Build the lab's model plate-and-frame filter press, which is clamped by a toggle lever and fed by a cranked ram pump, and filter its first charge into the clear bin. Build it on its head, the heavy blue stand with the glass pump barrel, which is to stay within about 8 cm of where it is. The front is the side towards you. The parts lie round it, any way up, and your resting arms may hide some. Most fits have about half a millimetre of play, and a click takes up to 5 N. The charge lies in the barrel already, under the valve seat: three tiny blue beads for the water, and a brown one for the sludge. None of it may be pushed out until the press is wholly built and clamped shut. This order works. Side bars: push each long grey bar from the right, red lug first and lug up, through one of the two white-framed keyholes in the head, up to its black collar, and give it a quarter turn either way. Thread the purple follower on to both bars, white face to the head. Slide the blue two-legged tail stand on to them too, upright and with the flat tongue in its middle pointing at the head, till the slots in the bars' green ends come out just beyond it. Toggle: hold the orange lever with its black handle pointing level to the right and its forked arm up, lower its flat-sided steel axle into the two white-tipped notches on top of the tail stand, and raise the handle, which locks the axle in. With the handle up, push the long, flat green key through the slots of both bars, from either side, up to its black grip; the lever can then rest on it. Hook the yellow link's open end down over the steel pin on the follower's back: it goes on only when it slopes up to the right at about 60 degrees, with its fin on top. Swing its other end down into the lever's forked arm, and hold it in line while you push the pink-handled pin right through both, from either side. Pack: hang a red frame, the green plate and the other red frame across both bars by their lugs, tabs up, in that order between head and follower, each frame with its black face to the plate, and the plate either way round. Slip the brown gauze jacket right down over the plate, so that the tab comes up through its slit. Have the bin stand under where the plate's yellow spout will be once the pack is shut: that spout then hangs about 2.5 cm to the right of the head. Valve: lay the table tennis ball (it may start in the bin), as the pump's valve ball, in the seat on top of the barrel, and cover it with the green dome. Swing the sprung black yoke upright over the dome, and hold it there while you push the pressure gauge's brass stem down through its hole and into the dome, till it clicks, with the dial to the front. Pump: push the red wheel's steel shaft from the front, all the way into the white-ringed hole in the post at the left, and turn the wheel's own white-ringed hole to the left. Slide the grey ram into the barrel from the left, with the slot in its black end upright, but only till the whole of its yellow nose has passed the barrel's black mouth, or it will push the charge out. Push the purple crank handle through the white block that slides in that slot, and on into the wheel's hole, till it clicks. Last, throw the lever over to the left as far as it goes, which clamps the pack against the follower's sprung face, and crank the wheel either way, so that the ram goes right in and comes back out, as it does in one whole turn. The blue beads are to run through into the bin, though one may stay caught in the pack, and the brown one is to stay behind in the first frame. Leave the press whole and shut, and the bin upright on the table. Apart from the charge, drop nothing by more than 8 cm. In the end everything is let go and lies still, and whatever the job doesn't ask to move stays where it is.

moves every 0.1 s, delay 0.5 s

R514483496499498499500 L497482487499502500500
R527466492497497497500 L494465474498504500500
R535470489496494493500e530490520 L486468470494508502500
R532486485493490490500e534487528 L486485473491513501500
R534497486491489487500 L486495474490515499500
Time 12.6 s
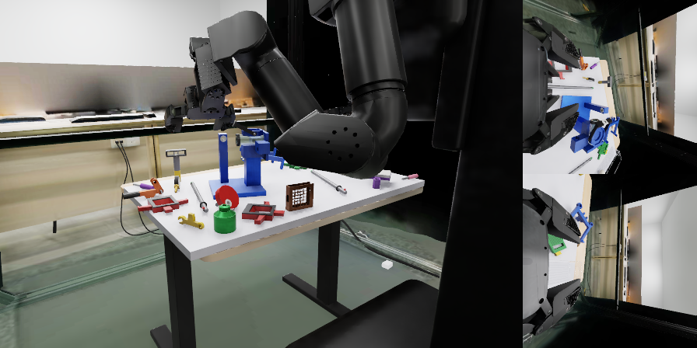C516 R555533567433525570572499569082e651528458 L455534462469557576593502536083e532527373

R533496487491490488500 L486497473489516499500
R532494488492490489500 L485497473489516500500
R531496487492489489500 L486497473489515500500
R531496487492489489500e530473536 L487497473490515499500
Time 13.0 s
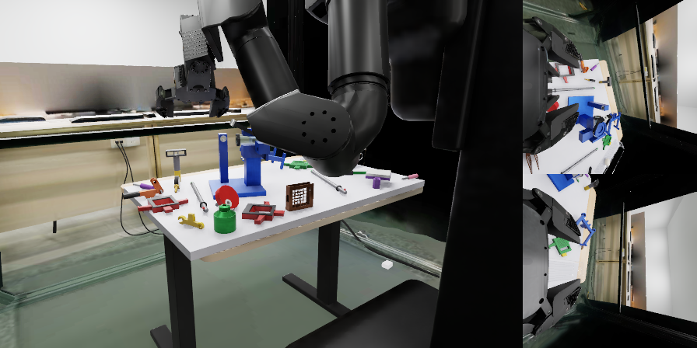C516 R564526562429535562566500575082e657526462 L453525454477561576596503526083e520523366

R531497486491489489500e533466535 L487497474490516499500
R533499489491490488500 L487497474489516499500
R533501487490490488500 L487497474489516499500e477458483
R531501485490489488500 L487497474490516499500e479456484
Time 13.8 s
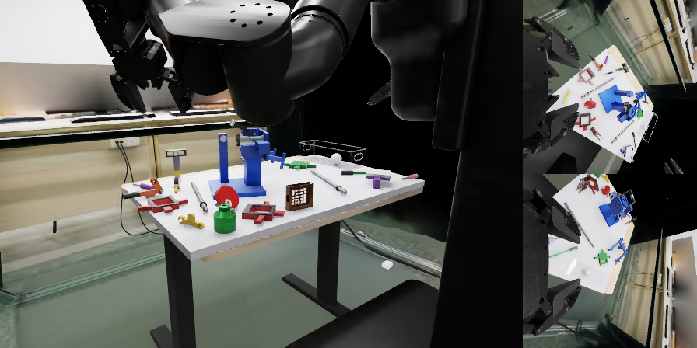C516 R587525547432570521537507593082e678507488 L445522434512581558598501479083e497499350

R519501491494493493500 Le500481491
R511501495497496496500e510474501 L500501497
R509502495497497496500e508476501 L500501498
R511501496497497496500
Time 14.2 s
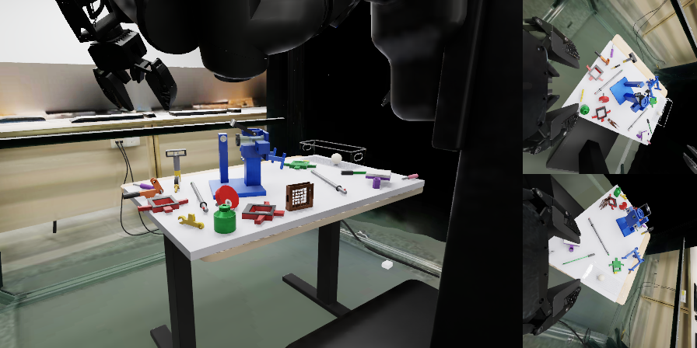C516 R597525542440580504526514596082e688490495 L441521426521586546593497463083e490487346

R511500495497497496500 Le500488495
R508500495497497497500 Le500486494
R506500497498497498500 L500501498
R506501497498498498500e503485501
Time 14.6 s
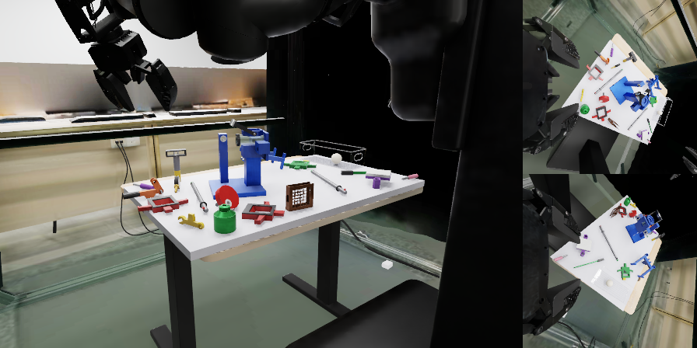C516 R602526538447585494519519596082e692480497 L441521426522586546593496463083e490482344

R506501497498498498500e503484502
R507500499498498497500
R505500498498499498500 Le500490497
R503500499 Le500490497
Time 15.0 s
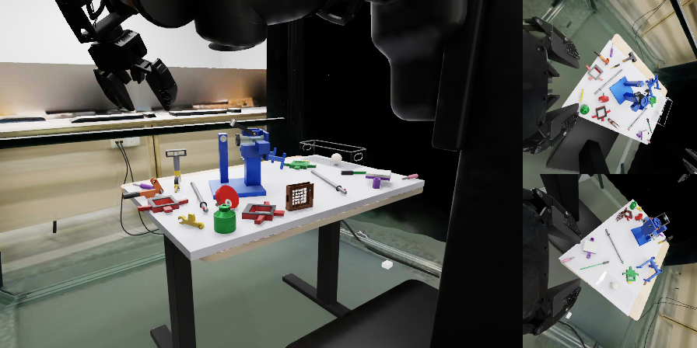C516 R606526537451587488516522596082e693474498 L441521426522586546593496463083e490480343

hold
hold
hold
hold
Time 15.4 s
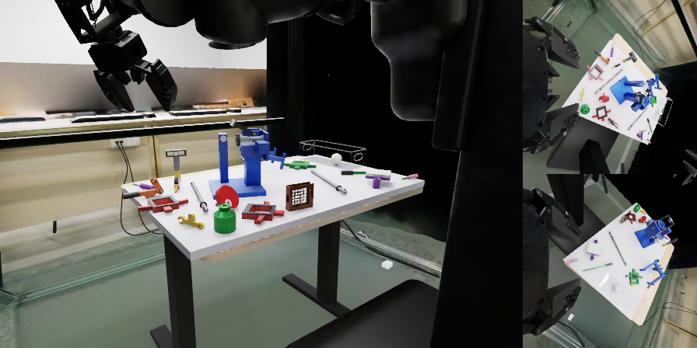C516 R608526535454587484514524596082e694470498 L441521426522586546593497463083e490479343

R498502500498507499473
R496505500495515498473
R495505503495518498476
R495503506495518498487e495499511
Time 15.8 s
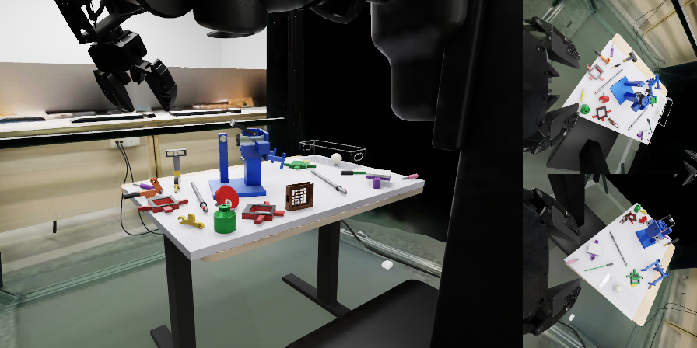C516 R609526535454588484514525596082e694470498 L441521426522586546593496463083e490477342

R495503507495518498500e500486506
R497506507495519498500
R499508506494519497500
R498509504494519497500
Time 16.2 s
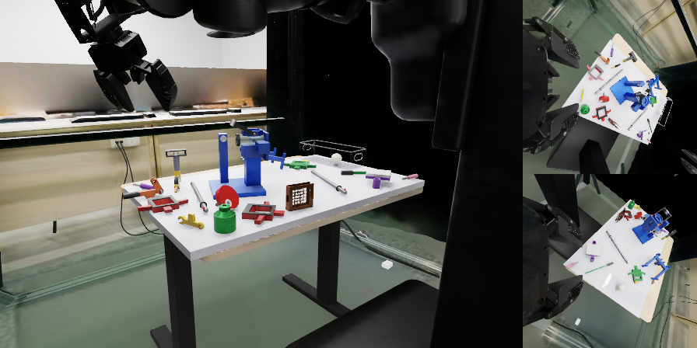C516 R608527534454588486527529592063e693472500 L441521426522586546593496463083e490477342

R498509504494519497500
R498509502494518498500
R497508503494518498500
R496508502494518498500
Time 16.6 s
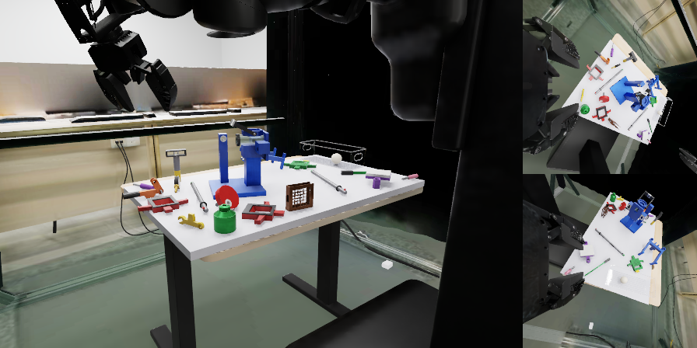C516 R605529535453588491549534580056e692469502 L441521426522586546593496463083e490477342

R496508501494518497500
R496508500494518497500
R495509499494518498500
R495509499494518498500
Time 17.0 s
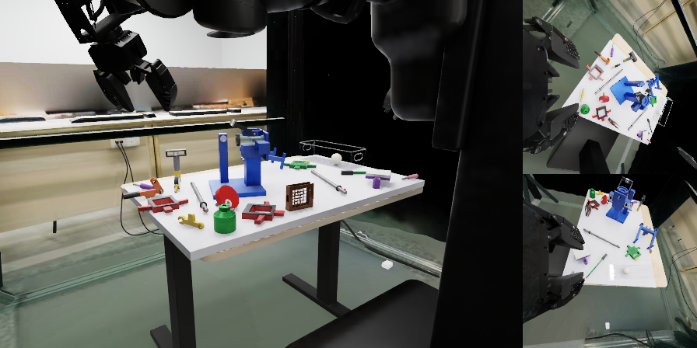C516 R603531537454589496569539561056e693467501 L441521426522586546593496463083e490477342

R494509500494517498500
R494509500494517498500
R494509500494517497500
R493509500493517498500
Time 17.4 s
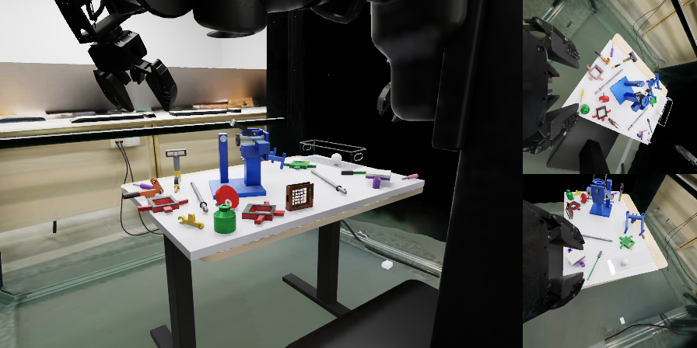C516 R601534538456590501584540537056e694467498 L441521426522586546593496463083e490477342

R492510501493517498500
R493511502494518497500
R492511502494517497500
R491511502494517498500
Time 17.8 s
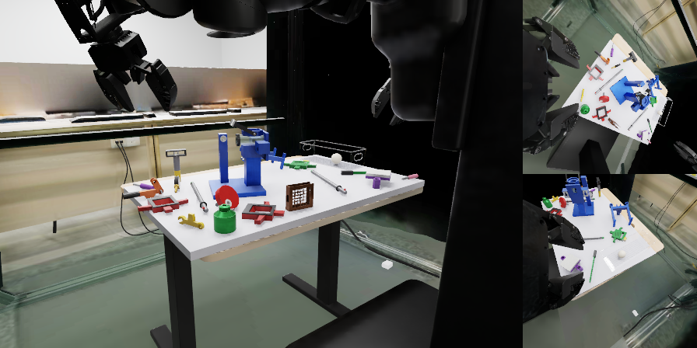C516 R598537540460592505592539507056e695467497 L441521426522586546593496463083e490477342

R490511505494517498500
R489511506494517498500
R488512509494517498500
R487513509494518498500
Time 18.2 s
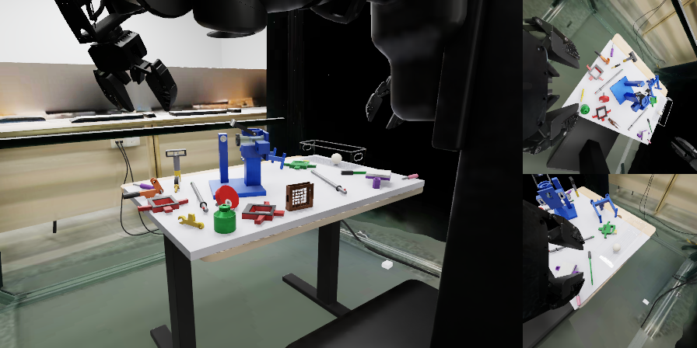C516 R595540542464593507591537483056e694467500 L441521426522586546593496463083e490477342

R486514513495518498500
R488515514500514497500
R493510510500509496500
R496504499494505500500
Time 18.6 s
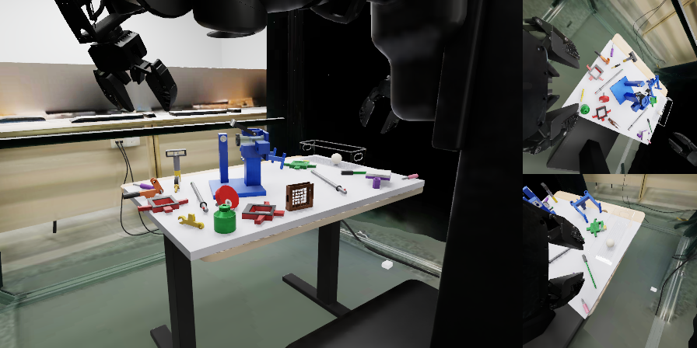C516 R591545545468595508585532457056e689464508 L441521426522586546593496463083e490477342

R490508507491511500500e490534505
R484516518490518500500e480549510
R478523527490523500500e470561513
R475527531489526500500e464567511
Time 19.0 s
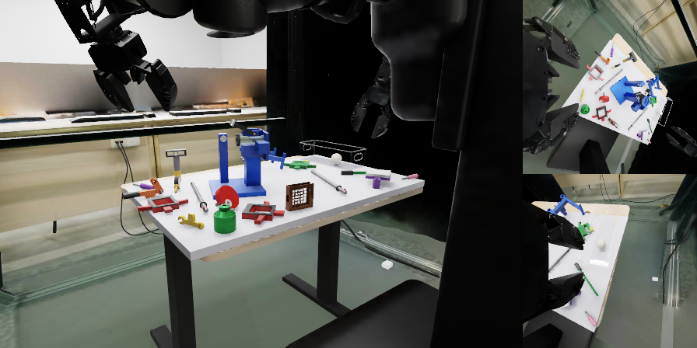C516 R586550550473596512574528439056e680460519 L441521426522586546593496463083e490477342

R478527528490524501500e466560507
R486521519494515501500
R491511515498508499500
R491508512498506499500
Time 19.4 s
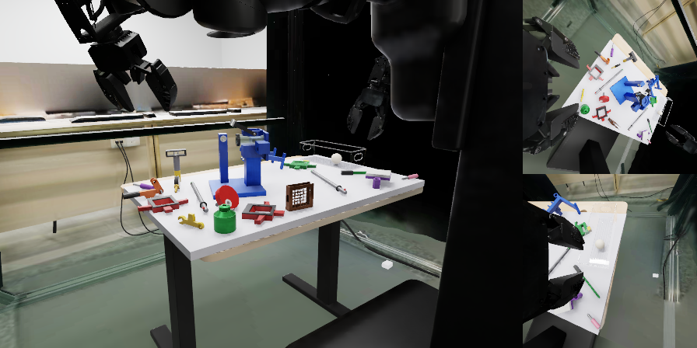C516 R583551552476597510570524433056e675466523 L441521426522586546593496463083e490477342

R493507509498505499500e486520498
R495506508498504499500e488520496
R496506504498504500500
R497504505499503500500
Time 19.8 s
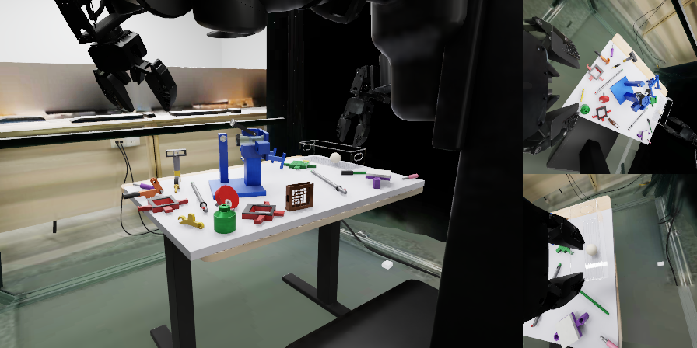C516 R575560562478597506551517416056e664485526 L441521426522586546593496463083e490477342

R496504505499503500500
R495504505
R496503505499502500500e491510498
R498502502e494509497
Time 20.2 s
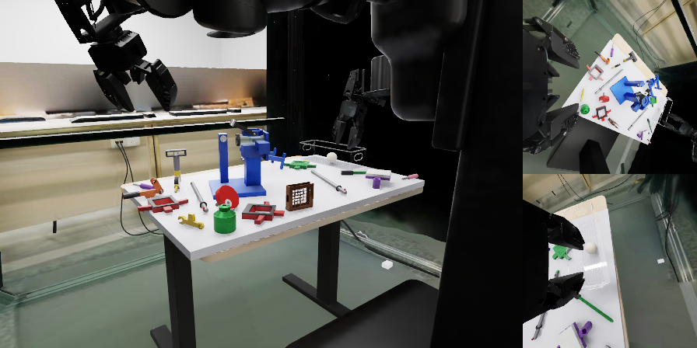C516 R572563565479598506546515412056e658491526 L441521426522586546593496463083e490477342

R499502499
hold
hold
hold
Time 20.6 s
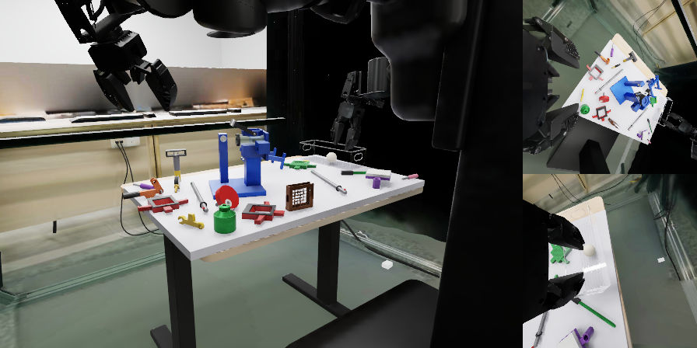C516 R570564568479598506543514411056e655493526 L441521426522586546593496463083e490477342

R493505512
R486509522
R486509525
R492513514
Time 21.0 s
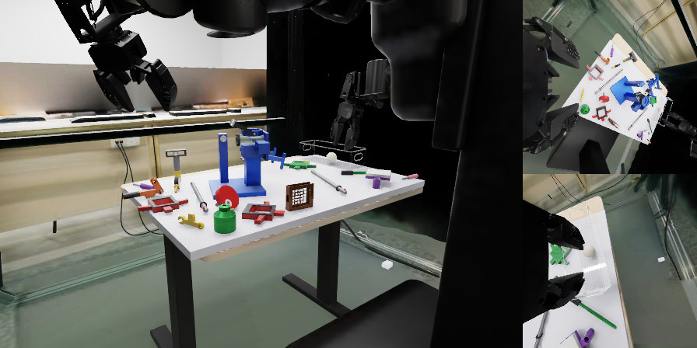C516 R570565568479598505542514410056e653495526 L441521426522586546593496463083e490477342

R496516506
R498516501
R499513500
R499511500
R498509500
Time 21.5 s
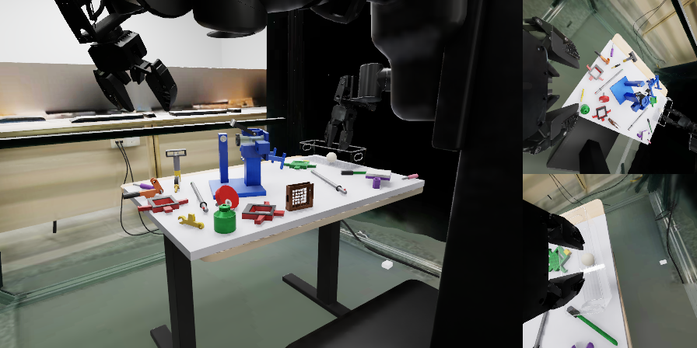C516 R565568575479598505542513410056e648497527 L441521426522586546593496463083e490477342

R499509500
R499509500
R499509500
R499508500
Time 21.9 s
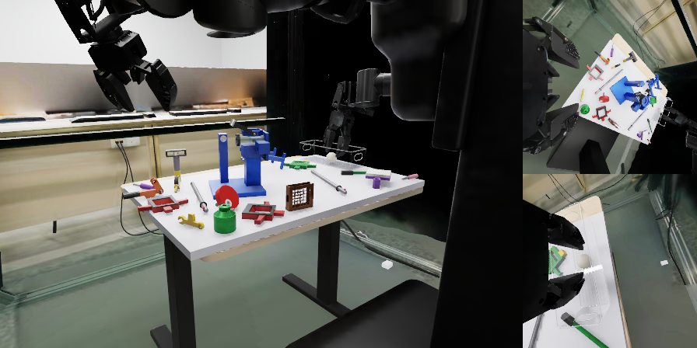C516 R564573576479598505542513410056e645499526 L441521426522586546593496463083e490477342

R500505500e496507496
R500503499500501499460e497506497
R500501498499501500460
R500500500500500500460
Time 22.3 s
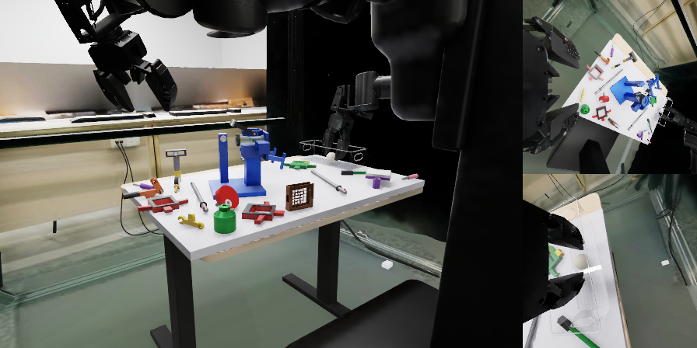C516 R563576576479598505542513410056e644500526 L441521426522586546593496463083e490477342

R500499500500500500463
R500499500500500500463
R500499500500500500463
hold
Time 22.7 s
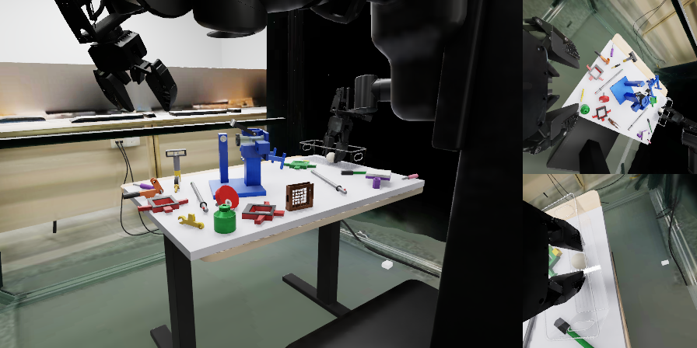C516 R563578576480598505542513410043e643502525 L441521426522586546593496463083e490477342

hold
hold
hold
R500484500501497500490
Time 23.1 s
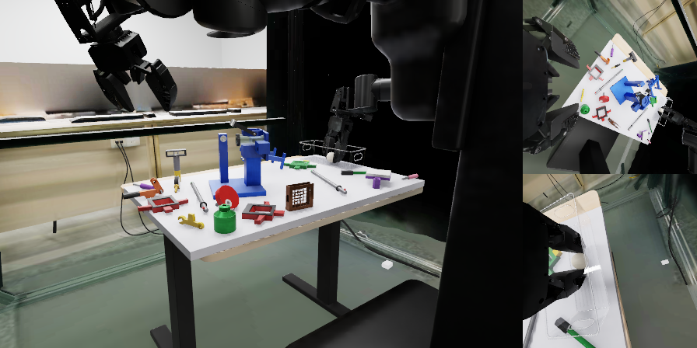C516 R563578576480598505541513410038e644501525 L441521426522586546593496463083e490477342

R501468501502495501490
R500460506506489502490
R500460508508484503490
R500463506508482503490
R500464505508482503490
R497468502509482503490
R495470501509483503490
R493472497509482503490
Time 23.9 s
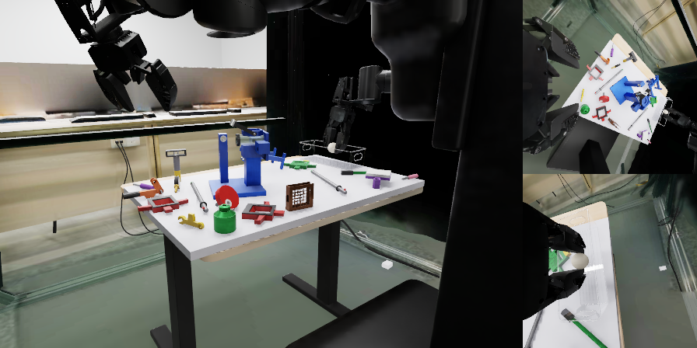C516 R564566576478597507551517416038e648496527 L441521426522586546593496463083e490477342

R492473496509482503490
R491476494508482503490
R489477493508482503490
R488478492509483503490
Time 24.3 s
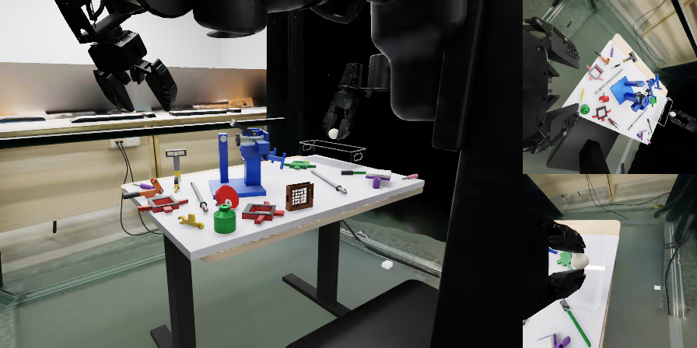C516 R564554577472595511570528434038e656489528 L441521426522586546593496463083e490477342

R487479491509483503490
R486482488508482503490
R485483487508482503490
R484485486509482503490
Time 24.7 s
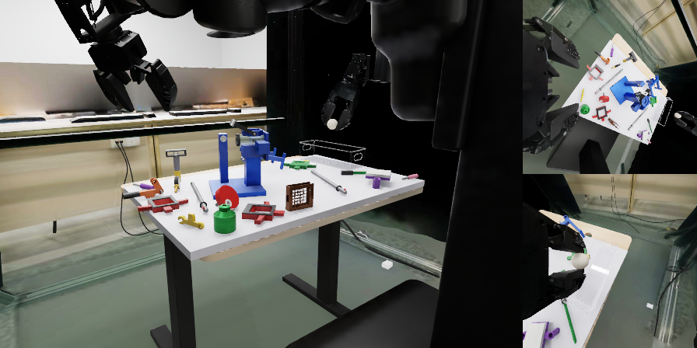C516 R562544575466593514583537458038e661484528 L441521426522586546593496463083e490477342

R483486484509482503490e499491504
R482488482508482503490e497491505
R482489481508482502490
R482489481508482502490
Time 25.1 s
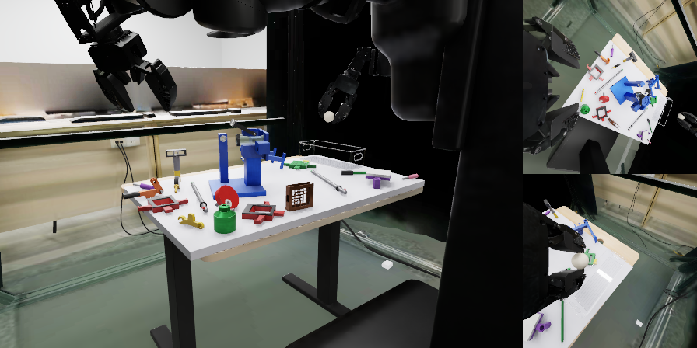C516 R557537570458590515588544484038e663481528 L441521426522586546593496463083e490477342

R480489480508482503490
R480489481508482503490
R481489480508482503490
R481488481508482503490
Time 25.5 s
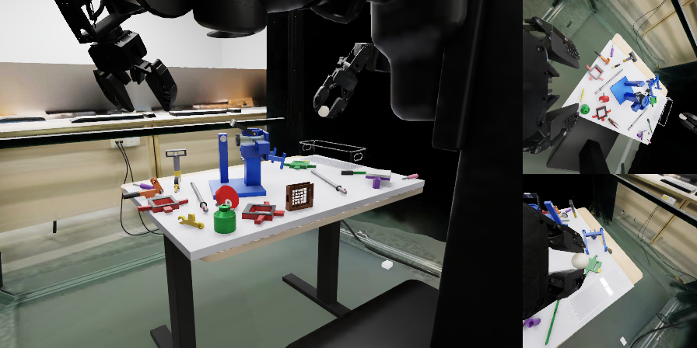C516 R550532564451586514587547512038e662478529 L441521426522586546593496463083e490477342

R482489481508482502490
R481489481508482502490
R481489482507483503490e486493508
R480490481507483503490e485493508
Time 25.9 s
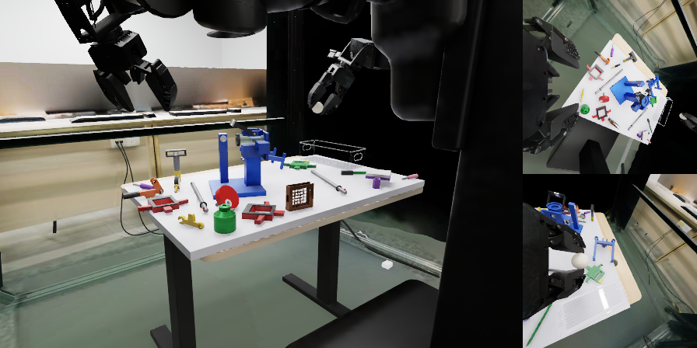C516 R543527556445583510579547540038e659478531 L441521426522586546593496463083e490477342

R480492480508482502490
R478494476508482502490
R478494476508482503490
R477496474508482503490
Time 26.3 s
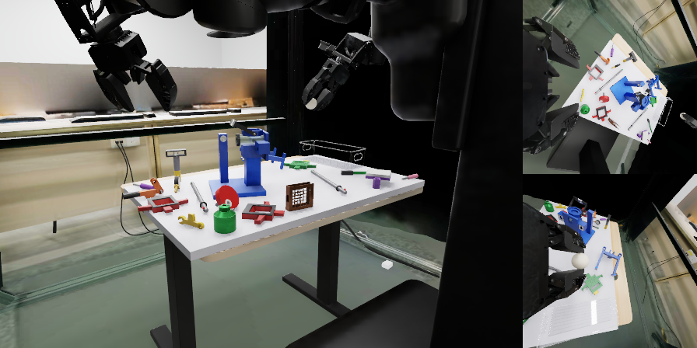C516 R536523547440580505564544563038e653478533 L441521426522586546593496463083e490477342

R476497473508482502490
R475499471507483502490e474495506
R475500471507484502490e474494506
R484501481505489501490
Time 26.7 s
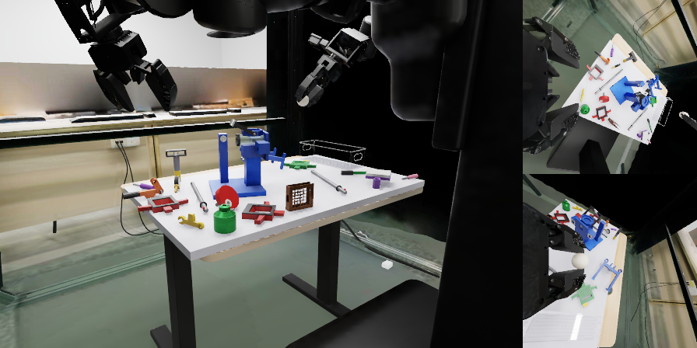C516 R528520539437578498544537582038e646477536 L441521426522586546593496463083e490477342

R483501478504489501490
R479503477506487502490
R481502476504488502490
R483504477504489501490
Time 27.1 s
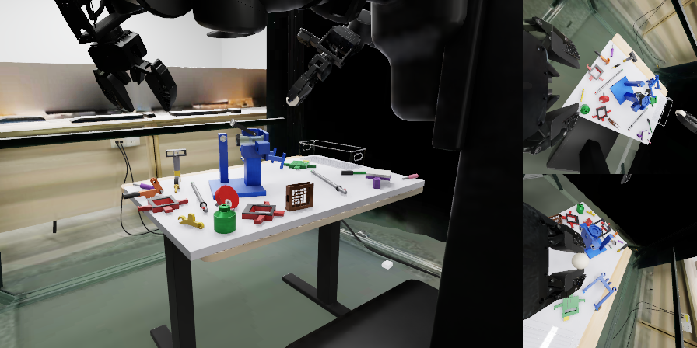C516 R518520528435576491521528594038e636477538 L441521426522586546593496463083e490477342

R479506476505488501490
R479506473505488501490e475494500
R479507475505489501490e476493499
R478509475505489501490
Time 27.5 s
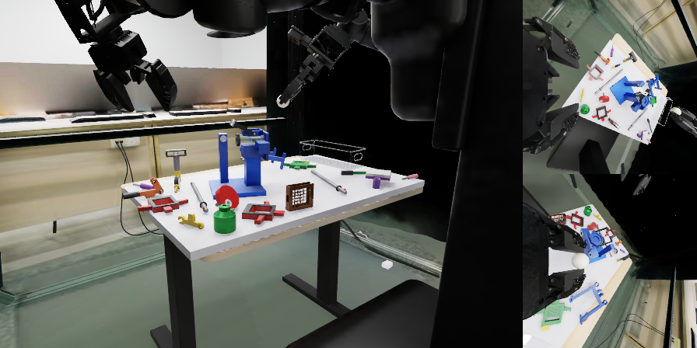C516 R511521519435575486504522598038e627477539 L441521426522586546593496463083e490477342

R478509472504489501490
R486507482503493500490
R488505486502495500490
R488505487502495501490
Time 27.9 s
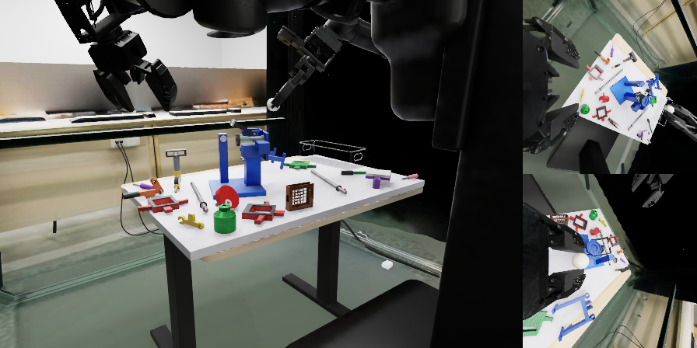C516 R503523510436575481488514598038e618477538 L441521426522586546593496463083e490477342

R489505486502494501490
R491504489502495500490
R493503492501497500490
R494503493501498500490
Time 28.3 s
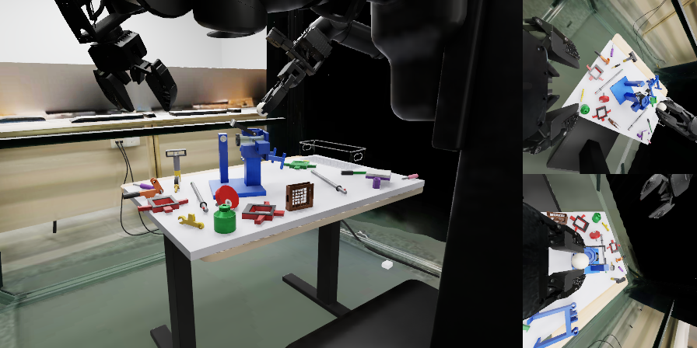C516 R496526501438575478476509597038e609476537 L441521426522586546593496463083e490477342

R495503494501498500490
R495503494501497500490
R495502495
R495502495501498500490
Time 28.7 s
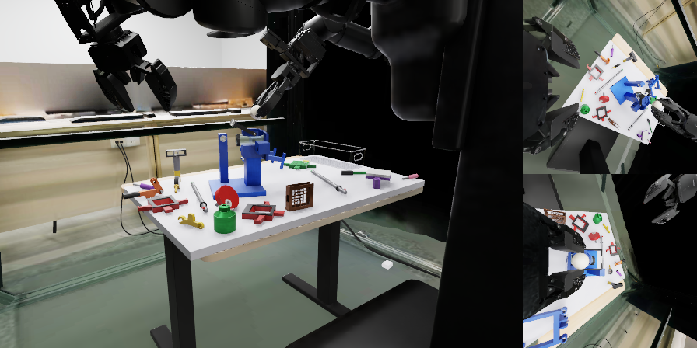C516 R491527496439575475468505595038e604476535 L441521426522586546593496463083e490477342

R497501496e497494500
R499501498e499494501
R499501501
R500501502
